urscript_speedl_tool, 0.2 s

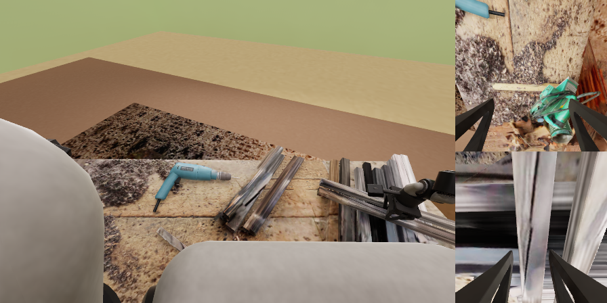R 594 607 290, 0 100 -1, 43 1 90, 42. L -410 317 219, -1 100 0, -2 0 -100, 89. Base. Camera 665, 0 70 71, 100 0 0

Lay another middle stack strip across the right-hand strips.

speedl(in_tool([0.016, 0.001, -0.189, -0.06, -0.02, -0.07]), a=5) # right
rq_move(171) # right
speedl(in_tool([0.000, 0.000, 0.000, 0.00, 0.00, 0.00]), a=5) # left
rq_move(1) # left
set_base([0.000, 0.000, 0.00])
